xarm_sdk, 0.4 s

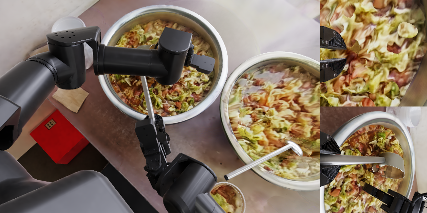R 283 148 205, 50 58 -65, 82 -55 14, 19. L 475 223 124, 2 3 -100, -90 -44 -3, 16. Camera 171 10 962, 21 19 -96, 67 -74 0
right.set_servo_cartesian([282.7, 147.8, 204.6, 167.6, -48.5, 65.7])
right.set_gripper_position(157)
left.set_servo_cartesian([474.7, 222.8, 124.4, -178.2, 1.0, -63.8])
left.set_gripper_position(133)

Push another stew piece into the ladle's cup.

right.set_servo_cartesian([266.9, 136.0, 201.9, 171.2, -48.8, 62.9])
right.set_gripper_position(0)
left.set_servo_cartesian([453.5, 263.2, 105.9, -179.9, 3.9, -63.7])
left.set_gripper_position(140)
